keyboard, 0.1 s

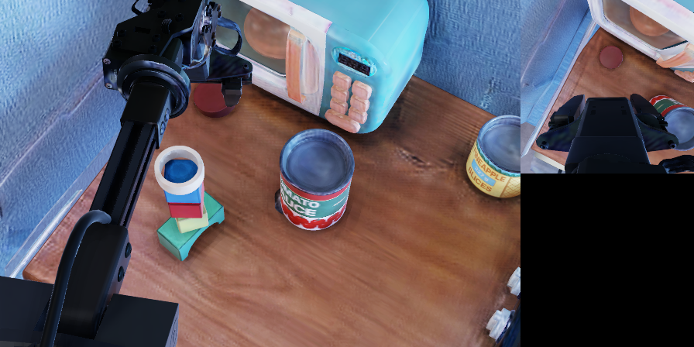R -57 659 416, 1 98 22, 100 0 -3, 51. Camera 781, 0 89 45, 100 0 0

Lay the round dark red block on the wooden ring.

> a1 f7 w8 i1
